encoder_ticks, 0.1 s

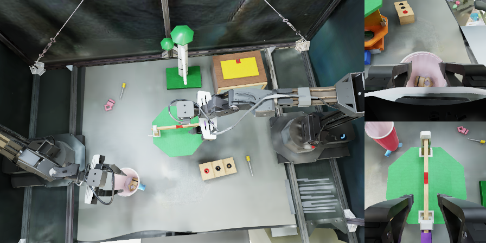R joints -9 -8 21 6 44 -11, 43 -47 204, -1 53 -85, 100 0 -1, 37. L joints -40 -33 65 -115 -25 97, -117 200 142, -17 -77 -62, -98 19 4, 43. Camera -184 -12 1019, 28 -1 -96, -9 -100 -1
1948,1961,2286,2121,2549,1920,37,1593,1669,2789,737,1768,3147,43

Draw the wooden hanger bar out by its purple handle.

1938,1891,2287,2121,2613,1918,38,1595,1675,2790,739,1761,3146,44
